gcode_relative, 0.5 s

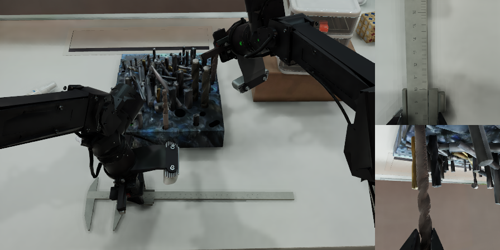R 595 -91 158, 69 41 -60, -52 85 -1, 11. L 325 78 14, -3 -29 -96, -100 5 2, 29. Camera -124 13 718, 66 -4 -75, -5 -100 1

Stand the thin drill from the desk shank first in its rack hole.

T1 G91 G1 X6.6 Y1.9 Z-10.2 A-0.9 B2.9 C-0.1 S0.0
T2 G91 G1 X0.0 Y0.0 Z0.0 A0.0 B0.0 C0.0 S18.4
